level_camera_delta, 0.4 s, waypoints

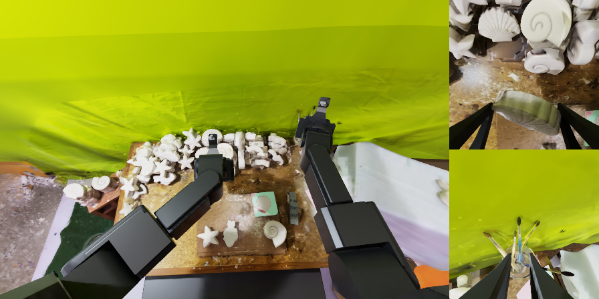R 299 542 426, 32 47 82, 94 -10 -32, 21. L -36 613 266, 0 95 30, 100 -1 2, 73. Base. Camera 727, -1 87 50, 100 1 0

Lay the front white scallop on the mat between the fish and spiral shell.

R500500500500500500499 L558495414502562500459 B500500500
